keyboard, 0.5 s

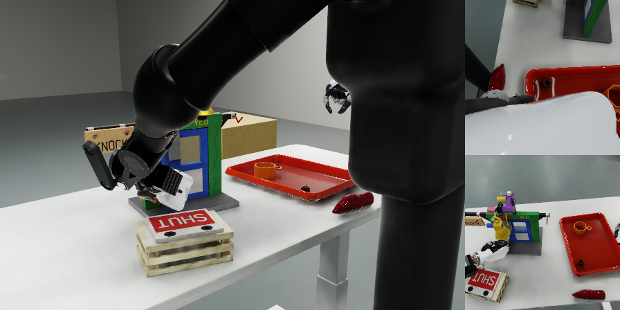R 269 176 1114, -49 76 -42, -65 0 76, 22, tips -29 107 192, -37 160 215, -42 112 160, -63 117 152, -84 123 145. L -181 345 918, -66 44 61, 75 46 48, 14, tips 23 123 188, 24 175 198, 32 129 148, 54 134 141, 75 138 136. Camera 391, 0 25 97, 100 0 0

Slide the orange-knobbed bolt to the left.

R> z4 L> a1 f2 s1 l1 x14
